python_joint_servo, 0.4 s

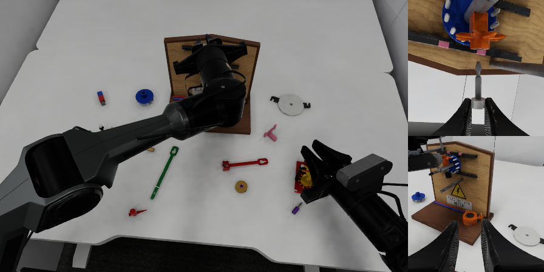R joints -14 70 -10 -56 -58 27, 285 -219 218, 84 52 -17, 53 -85 0, 18. L joints -51 129 -113 79 64 74, 496 6 264, 92 25 -29, -31 94 -17, 10. Camera 16 -43 702, 50 5 -87, 10 -99 0
right.servo_j([-0.247, 1.226, -0.181, -0.980, -1.020, 0.475])
right.gripper.move(0.018)
left.servo_j([-0.884, 2.250, -1.976, 1.375, 1.124, 1.297])
left.gripper.move(0.010)

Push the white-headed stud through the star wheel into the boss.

right.gripper.move(0.019)
left.servo_j([-0.884, 2.247, -1.947, 1.385, 1.113, 1.275])
left.gripper.move(0.000)
